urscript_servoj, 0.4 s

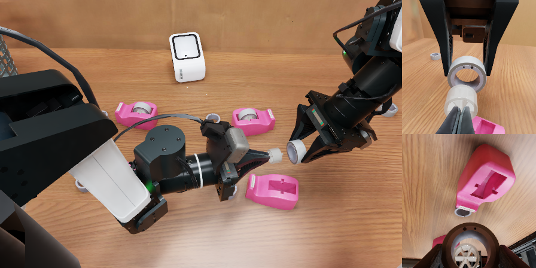R joints -5 100 78 -81 -28 66, 278 -199 134, -11 47 -88, -97 -26 -1, 41. L joints -44 118 36 79 31 1, 265 -131 122, 26 -97 -3, -97 -26 1, 3. Camera -22 -31 545, 63 1 -78, 2 -100 0
servoj([-0.0916, 1.7415, 1.3633, -1.4103, -0.4812, 1.1539]) # right
rq_move(153) # right
servoj([-0.7678, 2.0632, 0.6245, 1.3801, 0.5350, 0.0230]) # left
rq_move(247) # left

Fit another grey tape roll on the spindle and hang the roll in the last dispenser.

servoj([-0.0725, 1.7533, 1.3676, -1.4077, -0.4981, 1.1787]) # right
rq_move(166) # right
servoj([-0.7933, 2.0652, 0.6507, 1.3648, 0.5013, 0.0187]) # left
rq_move(255) # left
